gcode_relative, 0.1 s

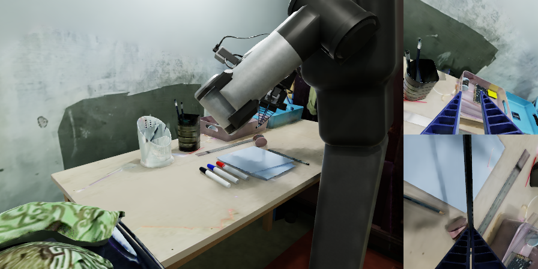R 306 -151 108, 26 29 -92, 90 26 34, 5. L 416 -42 273, 88 -35 -32, -13 -82 56, 30. Camera -187 873 435, 58 -75 -32, -80 -60 -1

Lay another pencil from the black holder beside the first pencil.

T1 G91 G1 X-6.4 Y-1.5 Z-3.5 A-2.1 B0.4 C3.9 S0.0
T2 G91 G1 X0.0 Y0.0 Z0.0 A0.0 B0.0 C0.0 S30.1
